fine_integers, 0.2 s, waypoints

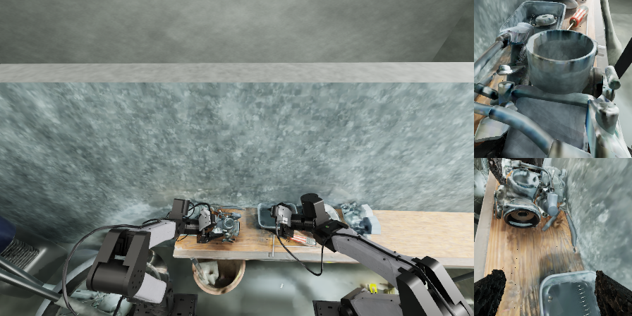R 271 -54 142, 28 83 -49, 95 -17 27, 74. L 258 142 75, 17 -87 -46, -98 -19 1, 54. Camera -88 40 869, 68 5 -73, 4 -100 -2
27064,-5445,14241,-16956,-16678,-12503,7409,25762,14241,7510,17249,-14088,10434,5412

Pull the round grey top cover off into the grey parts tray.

25706,-6347,12701,-17225,-16624,-11627,7438,26521,13701,9151,17884,-15805,10044,1396
